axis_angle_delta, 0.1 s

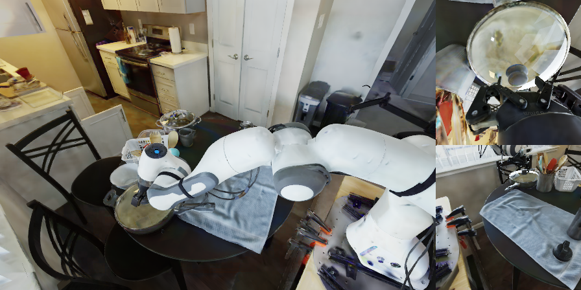R 787 389 116, 39 15 -91, -35 94 0, 88. Camera 196 554 824, 51 -58 -63, -76 -65 -2

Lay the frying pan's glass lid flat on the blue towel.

position: 0.0 0.0 0.0; rotation: 0.95 0.30 -0.04 0.1; gripper: 8.5
